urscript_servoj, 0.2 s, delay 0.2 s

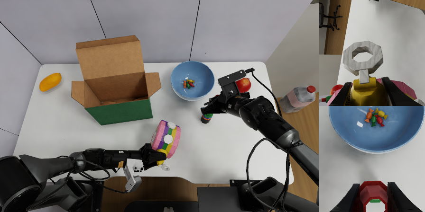R joints 25 71 -50 -6 37 8, 304 -181 227, 55 20 -81, 34 -94 0, 26. L joints -42 85 -13 54 -52 53, 109 16 155, 5 -92 -39, -35 35 -87, 28. Camera 1 -3 862, 41 3 -91, 0 -100 -4
servoj([0.4332, 1.2472, -0.8739, -0.1041, 0.6413, 0.1472]) # right
rq_move(189) # right
servoj([-0.7415, 1.4857, -0.2218, 0.9470, -0.9076, 0.9213]) # left
rq_move(184) # left

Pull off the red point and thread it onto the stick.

servoj([0.3961, 1.2698, -0.8878, -0.0579, 0.6240, 0.0529]) # right
rq_move(255) # right
servoj([-0.8190, 1.4093, -0.1785, 0.7079, -0.8583, 0.6909]) # left
rq_move(255) # left
